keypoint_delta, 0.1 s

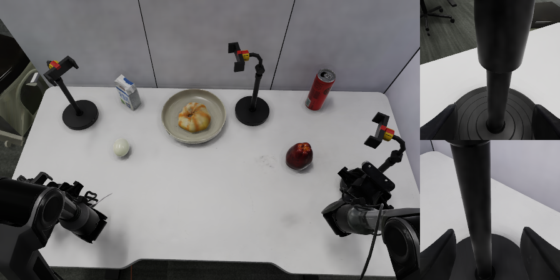R 428 750 322, 69 41 60, 65 1 -76, 51. L -440 790 282, -77 47 44, 49 0 87, 60. Camera 846, -1 86 51, 100 1 0

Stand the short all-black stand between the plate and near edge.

R500500500497500503503500496 L489504505482504465523503538
